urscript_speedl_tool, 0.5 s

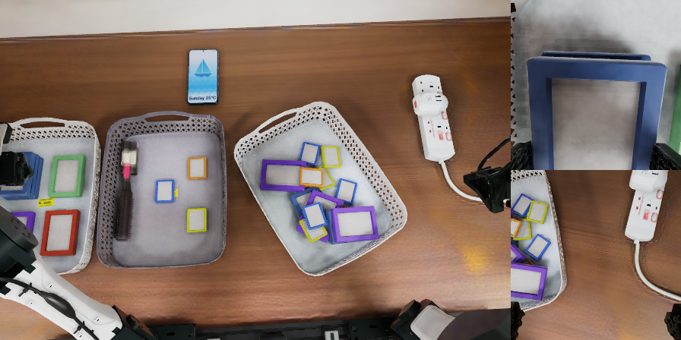R 391 643 241, -25 82 52, 95 11 28, 88. L -531 854 322, -2 97 24, 100 1 4, 66. Camera 905, 0 93 36, 100 1 0

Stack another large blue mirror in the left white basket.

speedl(in_tool([0.000, 0.000, 0.000, 0.00, 0.00, 0.00]), a=5) # right
rq_move(0) # right
speedl(in_tool([-0.001, -0.003, -0.009, 0.01, 0.01, 0.00]), a=5) # left
rq_move(75) # left
